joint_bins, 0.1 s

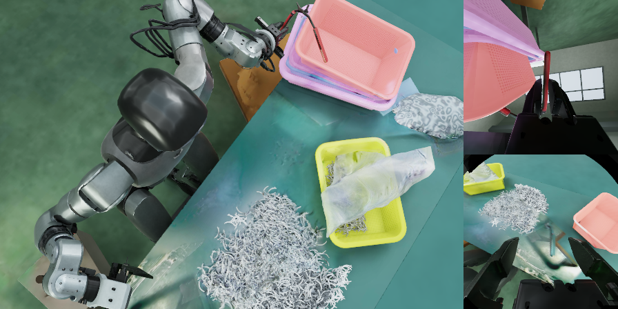R joints 11 -38 -66 -50 15 73 84, 171 -270 192, 72 34 -61, 42 -91 -1, 82. L joints 69 49 36 -38 91 18 -68, 9 460 145, 0 91 -42, -98 8 17, 9. Camera 310 -146 1169, -18 23 -96, 79 61 0

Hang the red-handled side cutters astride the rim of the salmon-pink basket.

128 128 128 128 128 128 128 255 125 128 125 130 130 128 128 0
